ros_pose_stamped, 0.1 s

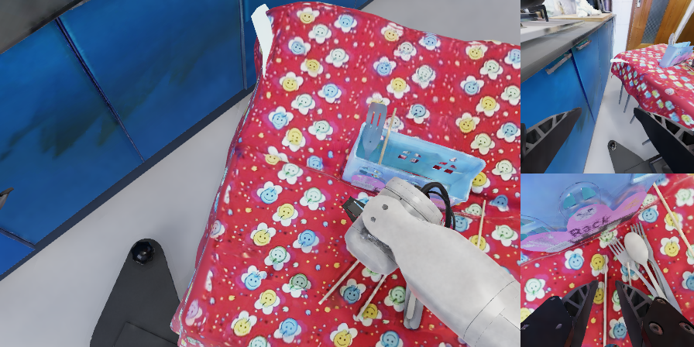R 395 -178 38, 19 -9 -98, -40 -92 0, 30. L 257 404 158, 77 -30 -56, -37 -93 -1, 82. Camera 158 -62 950, 29 11 -95, 34 -94 0
right_pose: {position: {x: 0.3949, y: -0.1780, z: 0.0382}, orientation: {x: 0.973, y: -0.204, z: 0.104, w: 0.024}}
right_gripper: {position: 0.0296}
left_pose: {position: {x: 0.2572, y: 0.4038, z: 0.1577}, orientation: {x: 0.867, y: -0.171, z: 0.460, w: 0.085}}
left_gripper: {position: 0.0824}

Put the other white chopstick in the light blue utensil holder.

right_pose: {position: {x: 0.3948, y: -0.1779, z: 0.0354}, orientation: {x: 0.973, y: -0.205, z: 0.103, w: 0.022}}
right_gripper: {position: 0.0218}
